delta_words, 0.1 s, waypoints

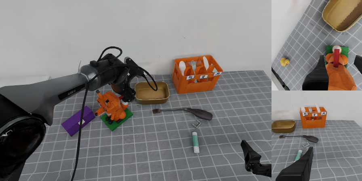R 343 433 166, 1 35 94, 100 -2 0, 100. L -69 462 402, -1 91 42, 64 33 -69, 62. Camera 616, -3 75 66, 100 3 0

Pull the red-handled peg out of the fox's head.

L down 8 away 6 cw 1 tipleft 2
